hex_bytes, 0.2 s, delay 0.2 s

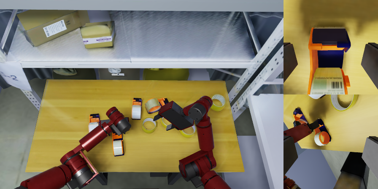R 128 1070 429, -58 82 -1, 76 54 -36, 78. L -115 1238 438, 1 100 1, 99 -1 13, 75. Camera 1307, 2 88 48, 100 -2 0

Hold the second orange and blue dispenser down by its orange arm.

80080080080080080003880B7F98E780A808802078
